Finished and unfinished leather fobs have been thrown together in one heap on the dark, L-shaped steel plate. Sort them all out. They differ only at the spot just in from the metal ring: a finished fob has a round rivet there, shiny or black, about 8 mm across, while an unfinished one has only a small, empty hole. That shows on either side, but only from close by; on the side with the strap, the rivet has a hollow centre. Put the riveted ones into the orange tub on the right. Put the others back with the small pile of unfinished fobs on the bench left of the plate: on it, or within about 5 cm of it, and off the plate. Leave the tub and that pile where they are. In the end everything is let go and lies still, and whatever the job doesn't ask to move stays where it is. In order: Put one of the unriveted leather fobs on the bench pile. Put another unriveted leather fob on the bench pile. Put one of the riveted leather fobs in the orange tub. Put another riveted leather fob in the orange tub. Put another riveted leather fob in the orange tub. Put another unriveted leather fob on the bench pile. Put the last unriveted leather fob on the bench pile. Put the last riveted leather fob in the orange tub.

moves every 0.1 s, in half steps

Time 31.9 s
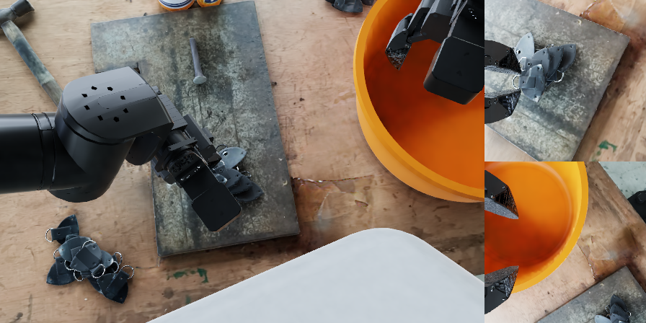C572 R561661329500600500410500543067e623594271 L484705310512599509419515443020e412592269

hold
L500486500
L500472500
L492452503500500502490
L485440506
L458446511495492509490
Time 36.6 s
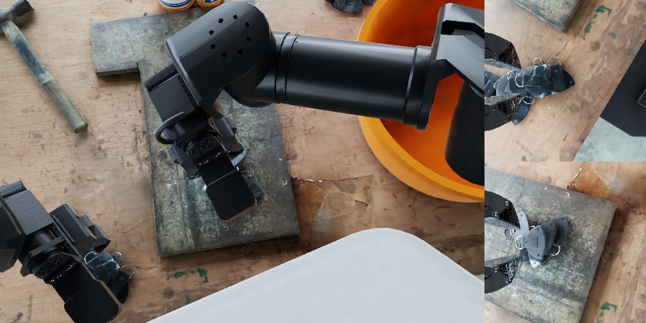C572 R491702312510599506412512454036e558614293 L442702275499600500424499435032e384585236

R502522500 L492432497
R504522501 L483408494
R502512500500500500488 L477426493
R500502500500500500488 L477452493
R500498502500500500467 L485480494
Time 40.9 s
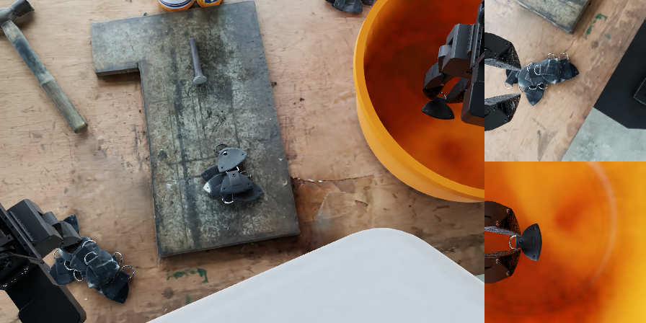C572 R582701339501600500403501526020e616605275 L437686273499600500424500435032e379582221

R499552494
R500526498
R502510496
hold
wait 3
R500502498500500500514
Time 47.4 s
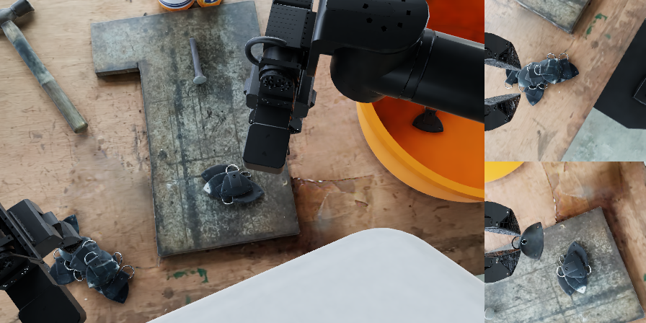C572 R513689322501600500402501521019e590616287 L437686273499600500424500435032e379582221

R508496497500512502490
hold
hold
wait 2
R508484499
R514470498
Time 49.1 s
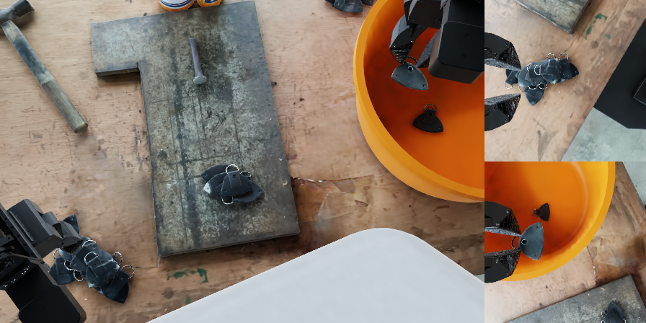C572 R562663338500600500403500525019e615598279 L437686273499600500424500435032e379582221

R618524572
R610548569
R581590547
R557618527
R531634506
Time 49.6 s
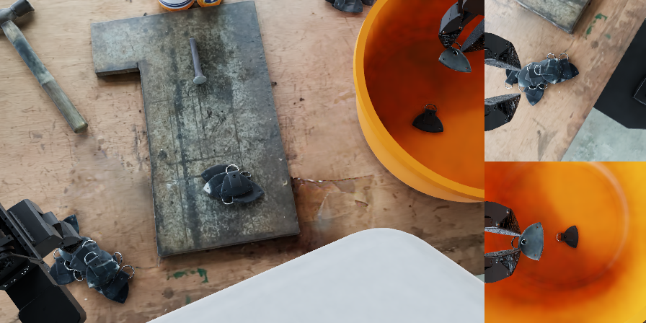C572 R583682351499600501403499526019e610601282 L437686273499600500424500435032e379582221

R522632501
R512606498
R509582495
R504556497
R501546494
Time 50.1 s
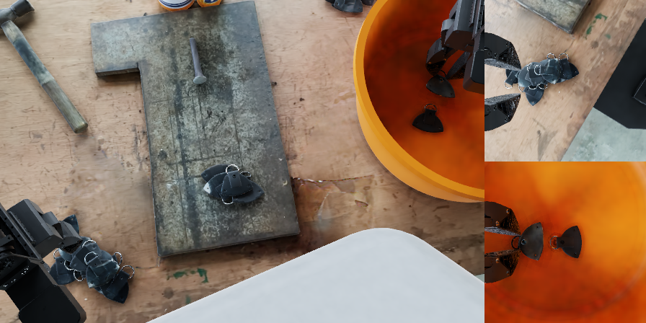C572 R585704351500600501404499527019e602608285 L437686273499600500424500435032e379582221

R499524496
R501510496
hold
hold
hold
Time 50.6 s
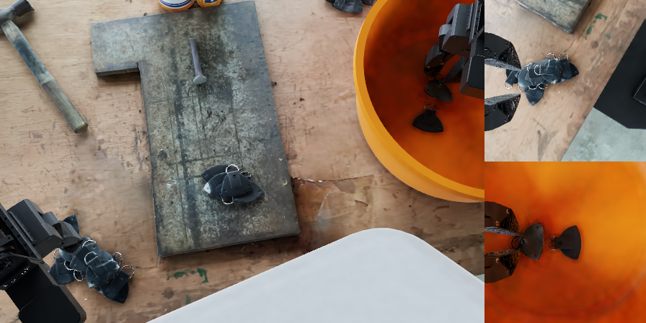C572 R585706351500600500404500527019e601608285 L437686273499600500424500435032e379582221

R498500500500498500514
R498498500500498500514
R500498500500500500512
R500496502500500500505
R496478501
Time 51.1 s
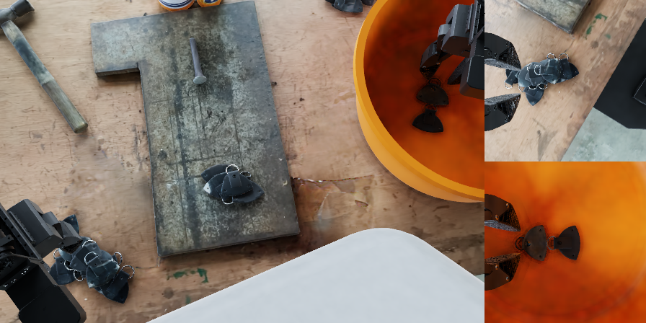C572 R585705351500600500403500526031e601608285 L437686273499600500424500435032e379582221

R496462499
R492420501502498500500
R488386500502496500500
R475360503
R470352498502496502500
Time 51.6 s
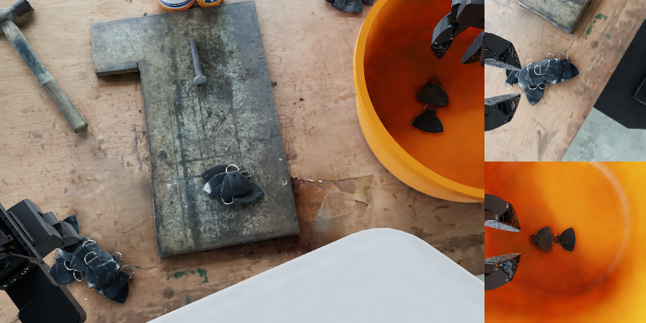C572 R583685349501600499403501525031e608602283 L437686273499600500424500435032e379582221

R440370480502490502500
R412390465502486500500e522476489
R382436443502482500500
R369468437502482502500
R366492428500480500500
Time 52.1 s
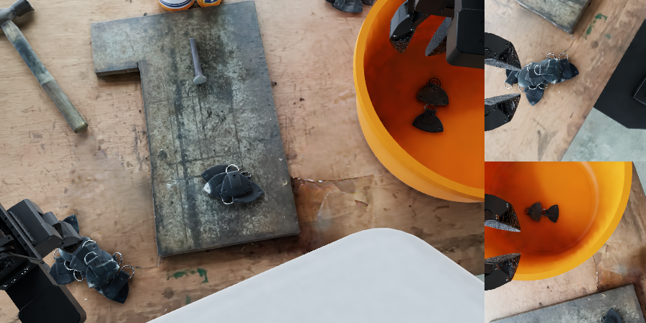C572 R557662338500600500401500513031e611598282 L437686273499600500424500435032e379582221

R364500426500480500500
R362514426500480500506
R366524430498480500506e445508533
R371554439498480500505e433514538
R379572452500482498500
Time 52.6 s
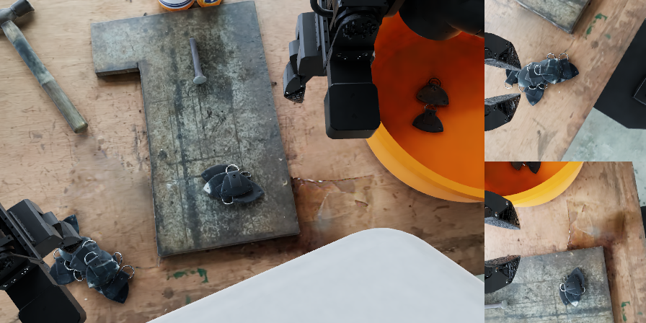C572 R523669323500600500400500497036e598602288 L437686273499600500424500435032e379582221

R392596460500482498500
R397610467498482500500
R411610470496486499500
R417602473498486498500
R442574480498490498500
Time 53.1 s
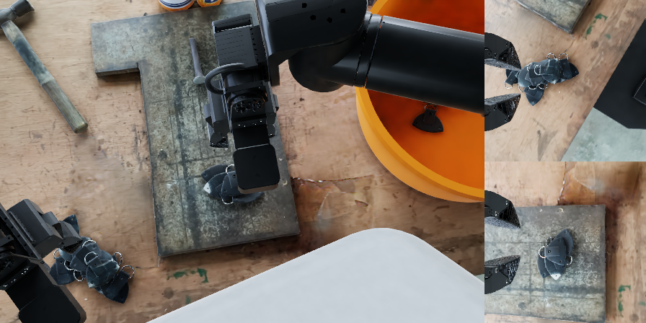C572 R499692316500600501401500483036e578612292 L437686273499600500424500435032e379582221

R462550483498494500500
R486524496
R497512496
R502504498
R500502498
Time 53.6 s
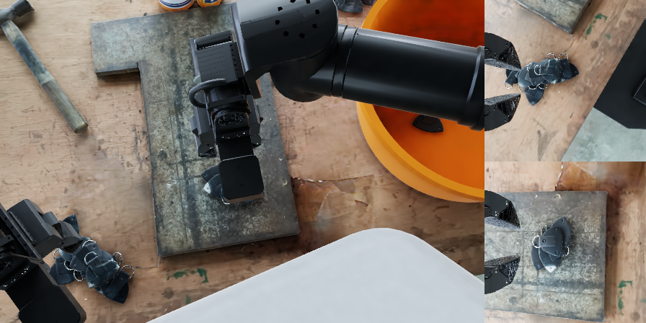C572 R495697315500600500402500482036e573614292 L437686273499600500424500435032e379582221

R501502496
R501502496
hold
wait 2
R503506492499500504500
R506512485497498508500
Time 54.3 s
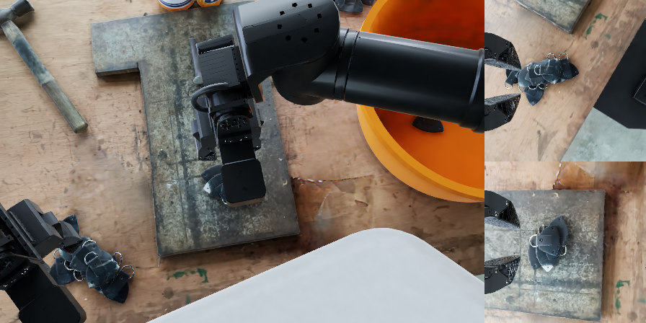C572 R496698314498600500402498481036e574615292 L437686273499600500424500435032e379582221

R509520479496498512500
R509524477496500516500
R506526483497500510500
R505524491
R497520496
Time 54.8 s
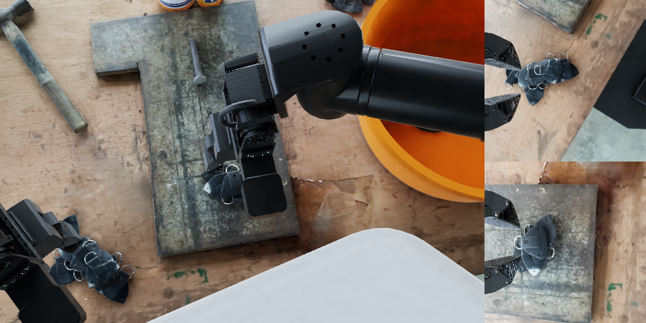C572 R497703310490599498402490481036e580618289 L437686273499600500424500435032e379582221

R498522498
R498512500500500500488
R500504500500500500488
R500500500500500500466
R500500500500500500471
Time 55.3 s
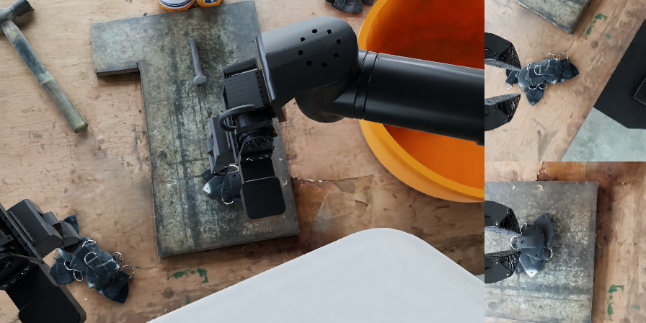C572 R497705310490600498402490481020e579619289 L437686273499600500424500435032e379582221

R500500500500500500481
R500498500500500500481
R500500500500500500481
hold
R500480500
R500460500
R512440514502510500490
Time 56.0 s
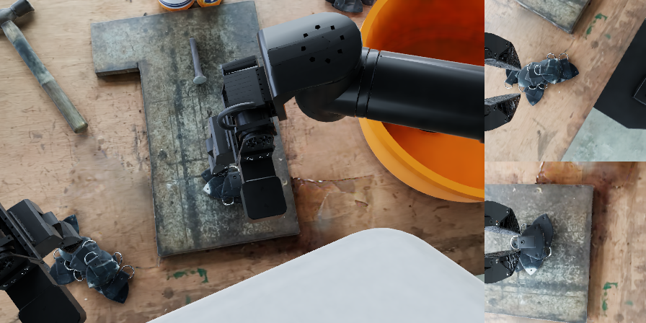C572 R497701309491600497402491482020e581617289 L437686273499600500424500435032e379582221

R525432525502522496490
R559442546501546490490
R583450561502564488490
R576466552501554490490
R549478530499534494490
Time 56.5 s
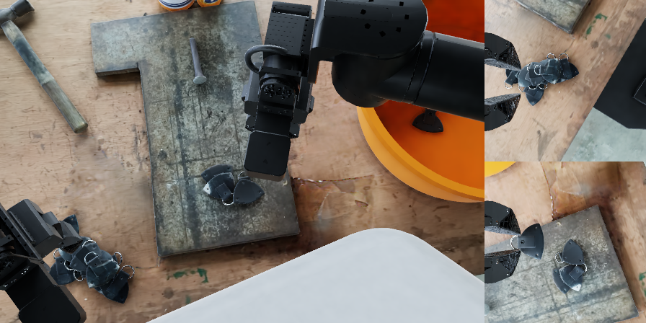C572 R512689320499600500402499521020e591614288 L437686273499600500424500435032e379582221

R519490510499516496490
R507496505500506498490
hold
hold
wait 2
R506486499
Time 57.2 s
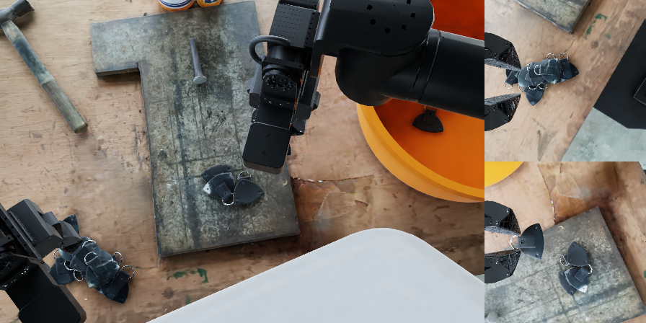C572 R514688321501600500403501526020e593613287 L437686273499600500424500435032e379582221

R514470498
R533436498
R545408498
R570396503
R588396503e582428474
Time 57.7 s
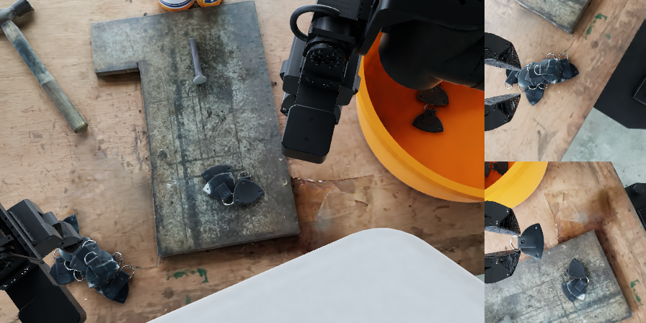C572 R526671319501600498403501526020e603606284 L437686273499600500424500435032e379582223

R613424514e590432459 L513502506500494500500
R628448522 L527506513500490500500
R640478526 L559514528498484500508
R639488530 L582520539498474500508
R639498530 L605524550498470502514
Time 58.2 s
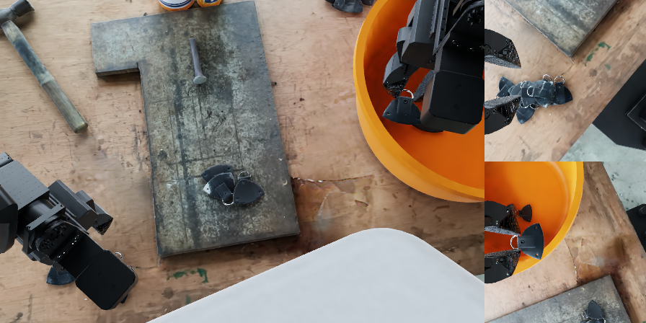C572 R559662324501600500403501525020e622595272 L448689280499600499437499422039e387582240

R639502530 L618528555498466502510
R634528527 L627528563498464502514
R626554524 L629528561498464500510
R595594514 L631528563498462498514
R567620509 L631528561498460498510
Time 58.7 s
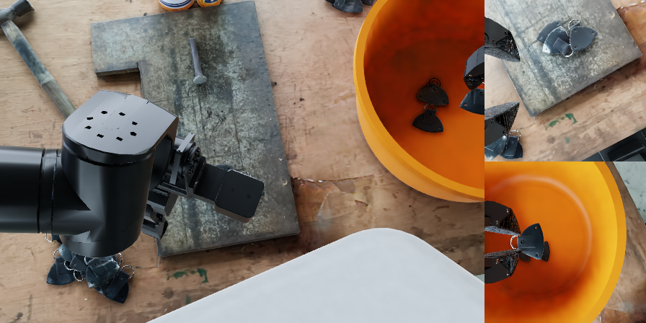C572 R587675331500600501403500526020e627595265 L477696295498600496468496405057e412595268

R536634501 L620526556498464500512
R524632499 L609524546498468500508
R513606496e481550510 L577518532498478500507
R511582493e483544506 L552512519498486498500
R500558498 L523506509498492500500
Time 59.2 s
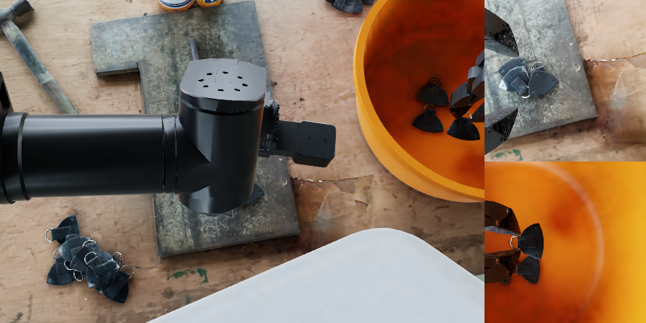C572 R592702331501600500403501526020e623604267 L496700304499600495488495401069e434606275

R501544496 L510502501
R500522498
R500508498
hold
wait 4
R500500500500500500514 L508506501502498498500
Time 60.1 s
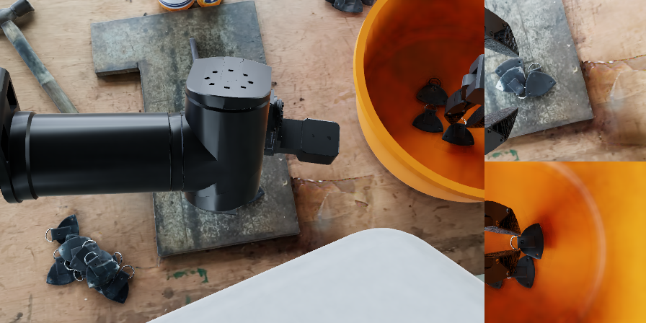C572 R592706331500600500403500526020e622606268 L497701304499600495489495401069e435607275

R500500500500500500514 L516512500
R500500500500500500512 L524522499506496499500
R500498500500500500505 L528526502508496499500
R498480500 L521528495
R498462500 L510526497
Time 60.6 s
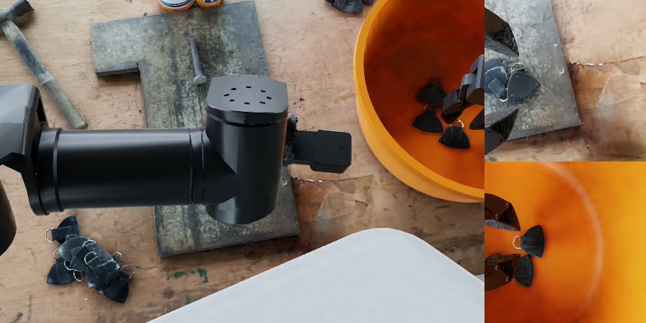C572 R591704330501600499403501526032e623605267 L502706304500600499492499400069e439612274

R494418503 L502524502
R492384503 L500522500
R485356506 L498512500500500502488
R483348504 L500500500500500502488
R449360506504506502500 L500496502500500500460
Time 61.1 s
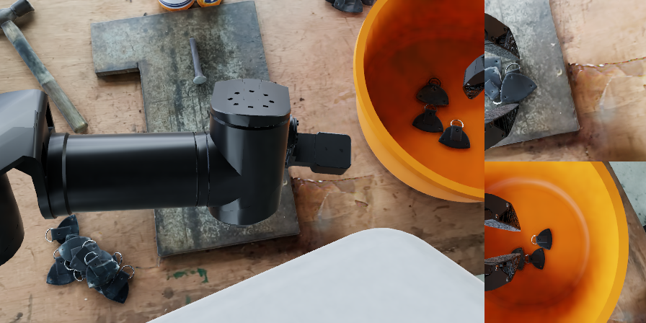C572 R589677329501600498404501526032e627597264 L502709304499600499492499400061e440614274

R417378503504512502500 L500496498500500500460
R385426497504514502500e483508522 L499500496500500500460
R373466498504518501500e471522535 L498500498500500500460
R400494491500512500500 L498500500500500500460
R434498494500506500500
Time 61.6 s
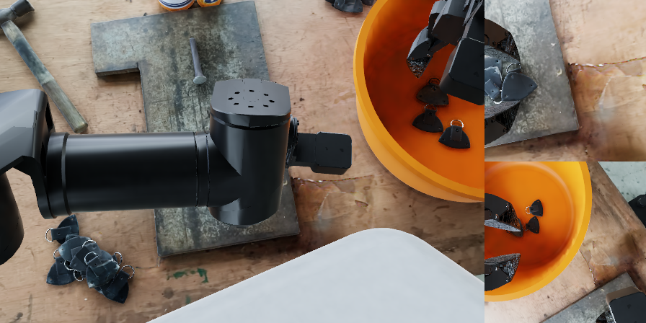C572 R564661329500600499409500542032e623598270 L502708304500600499492499400053e440614274

R474498501
R488498498 Le499490504
Le501490504
hold
hold
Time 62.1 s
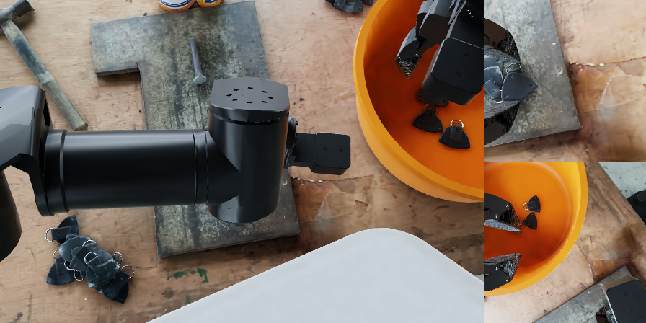C572 R561661328500600500409500542032e622599271 L502708304500600499492499400053e440613274

hold
hold
L502484500
L500468500
L492448499500504500490
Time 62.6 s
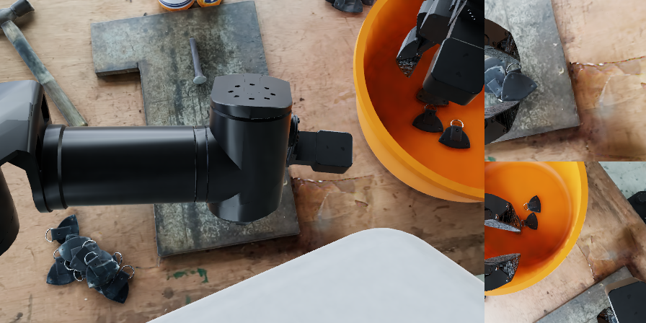C572 R561661328500600500409500542032e622599271 L501705303499600498492498400053e438610274

L480438497
L439446492502510498490
L403458484502518498490
L380470477502518500490
L386472475502518500490
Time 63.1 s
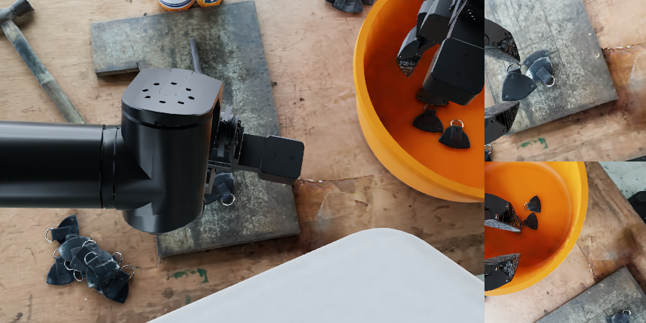C572 R561661328500600500409500542032e622599271 L483694300500600499480499402053e420599272

L416478481502512500490
L443484489502508502490
L477492493
L490496497
hold
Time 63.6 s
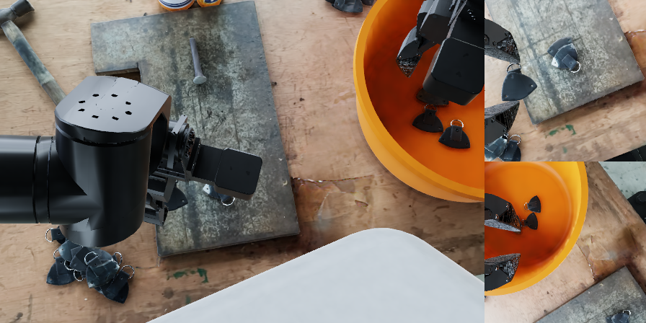C572 R561661328500600500409500542032e622599271 L473692298499600500475500403053e409593266

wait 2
L487500494
L473500490
L440500478
L417498469
L388500457
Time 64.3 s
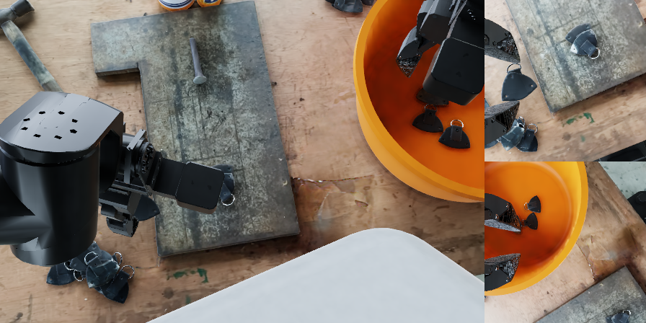C572 R561661328500600500409500542032e622599271 L460692293500600500474500404053e399590258

L377500452
L376514448
L384528449
L424550460
L463564475
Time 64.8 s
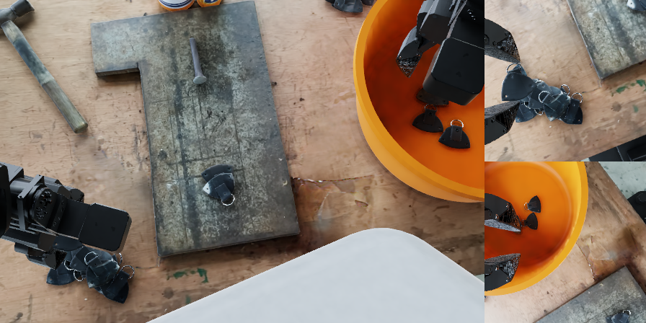C572 R561661328500600500409500542032e622599271 L436698283499600501474501403053e384587237

L487556490
L495542493
L500522498
L500508498
hold
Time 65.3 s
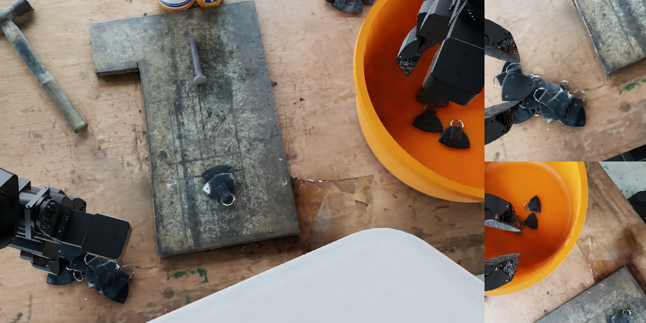C572 R561661328500600500409500542032e622599271 L435705282499600500474500403053e385590238

hold
L500500500500500500514
L500500500500500500514
L500500500500500500512
L500500500500500500506
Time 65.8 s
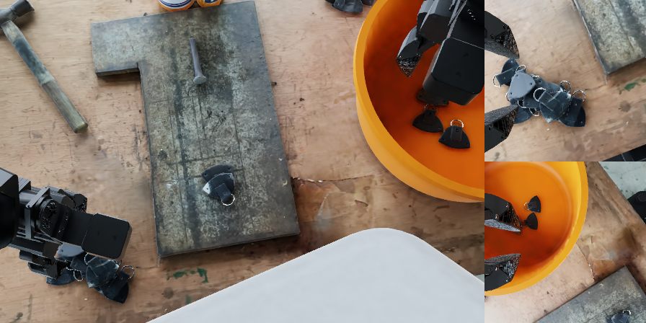C572 R561661328500600500409500542032e622599271 L435705282499600500474500403065e385590238

L506486503
L511472505500504500500
L534444514500512498500
L552426523502518498500
L590448538504534499492
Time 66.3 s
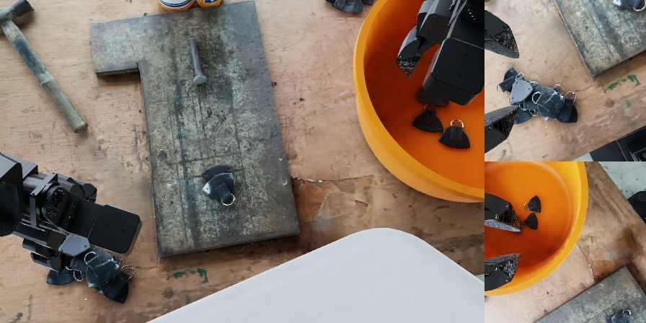C572 R561661328500600500409500542032e622599271 L442695285500600499465499406065e387586242

L617480545502544500492
L629504545500548500486
L629514547500546500490
L627520545500544500487
L627520547500544500491
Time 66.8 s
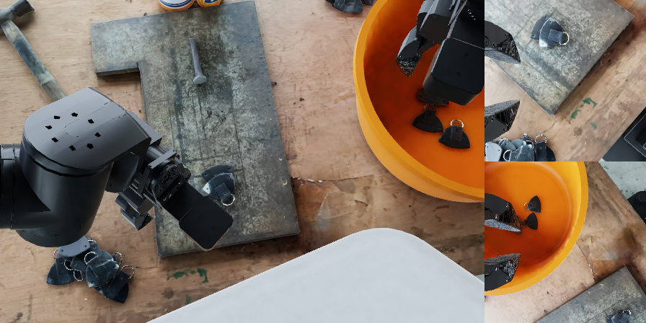C572 R561661328500600500409500542032e622599271 L473696296499600500431500427049e407587265

L614518541500540500488
L604514540500536500492
L573510528500524500493
L548508518502514500500
L521504507500506500500
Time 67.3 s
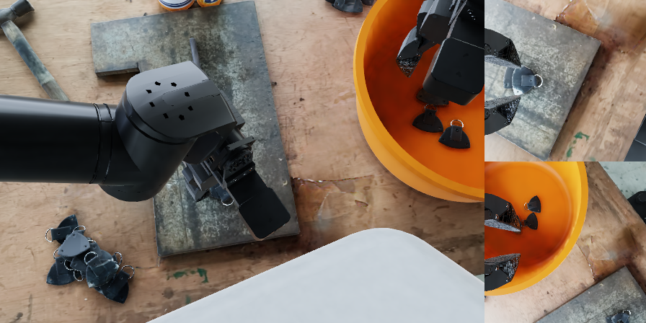C572 R561661328500600500409500542032e622599271 L492699303499600500416500445038e424589275

L510502501
hold
hold
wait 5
L503504490502502496500
L506510485505502493500
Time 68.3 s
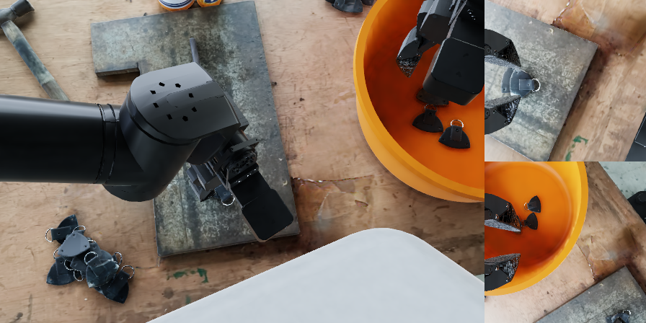C572 R561661328500600500409500542032e622599271 L494700303502600502416502446037e424590275

L507520475505502491500
L508526471505502489500
L505528476503502494500
L500528486
L500524498
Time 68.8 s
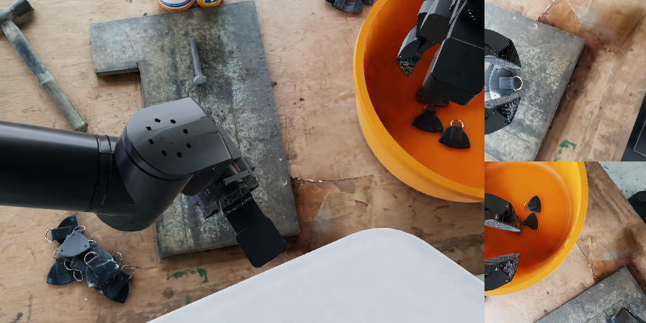C572 R561661328500600500409500542032e622599271 L496705298507600504415508447037e422593274

L498524502
L498514502500500500488
L498504500500500500488
L500498500502500500465
L500498500502500500471
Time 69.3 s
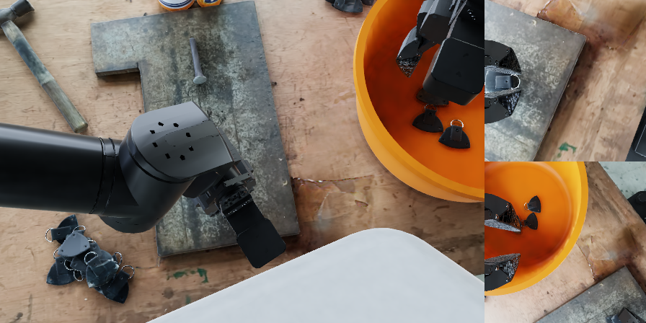C572 R561661328500600500409500542032e622599271 L496707298507600505416508447020e422595274

L500500500500500500481e494508497
L498500502500500500481e494508497
L498500502500500498481
hold
hold
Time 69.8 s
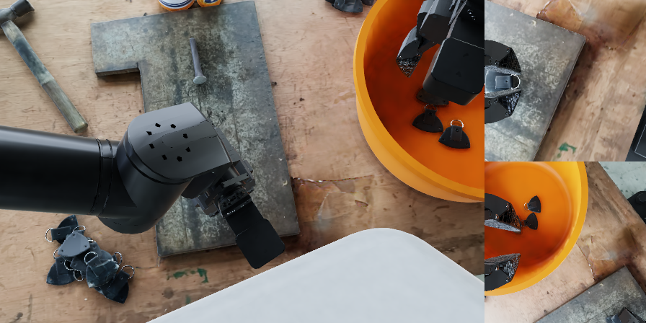C572 R561661328500600500409500542032e622599271 L496707298507600505415509447020e421595273

L500484500
L500468500
L493448507500498500490
L482440514
L447448534499490504490
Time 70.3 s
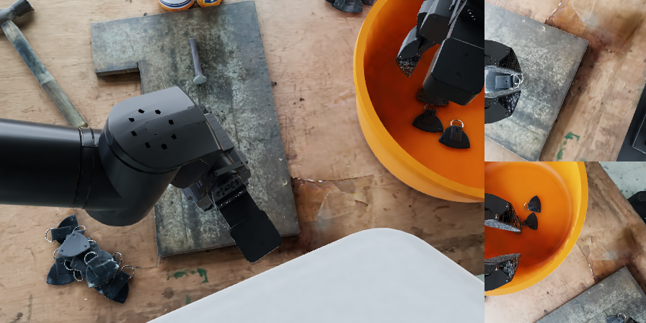C572 R561661328500600500409500542032e622599271 L492698299506600504416507446020e418590272

L417462550497484508490
L402472560495482507490
L404476560495484507490
L426484543497486506490
L452488530499490504490
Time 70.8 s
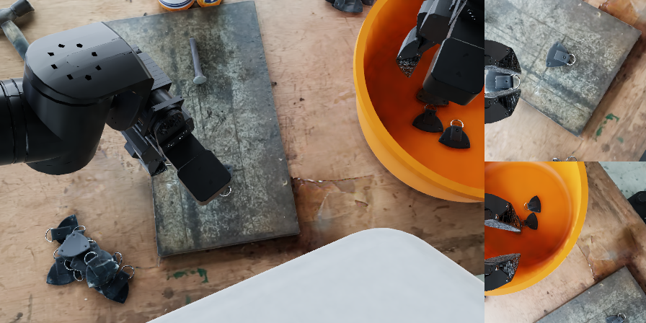C572 R561661328500600500409500542032e622599271 L473692311500600500423500436020e410585267

L478496511
L491498507
hold
hold
L490500487
L479500471
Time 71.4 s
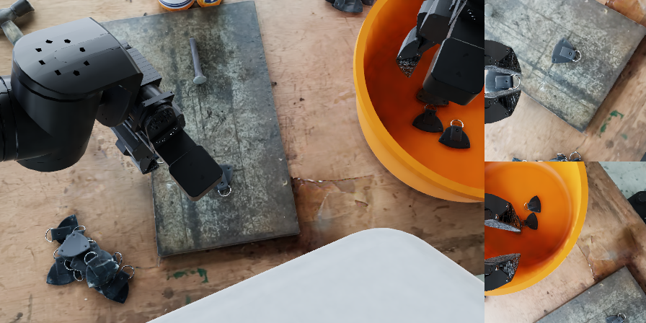C572 R561661328500600500409500542032e622598271 L470692310499600500424500435020e407584265

R486500496500494500500 L462500437
R471500490500488500500 L449500413
R432502479500472500500e474496529 L436502387
R405504470500460500500e460498543 L431500376
R382510463500450500500 L430504370
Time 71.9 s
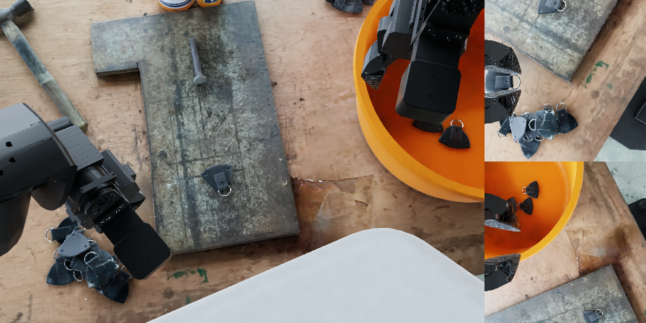C572 R547661324500600500403500522032e615599277 L455692287499600501424500435020e392582250

R372518459500446500500 L430508372
R372538457498450500500 L445530406
R378554460498458500500 L463550439
R390576464498468500500e416520540 L481550473
R398592463498474500500e417522532 L492544483
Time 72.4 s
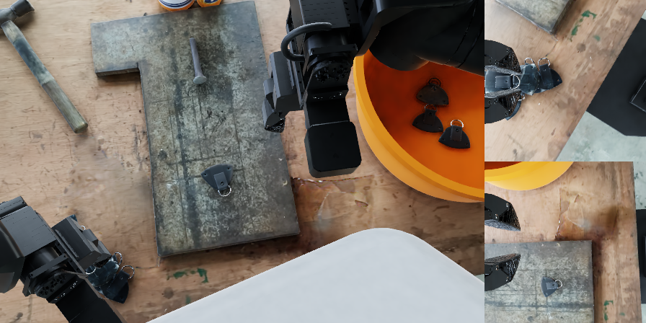C572 R516674315499600500401500486032e595606289 L445700271500600500424500435020e383585235

R410596466500476498500 L498524498
R406598464498474500500 L500510498
R416594463496476498500
R425586470498480498500
R446562477498486500500
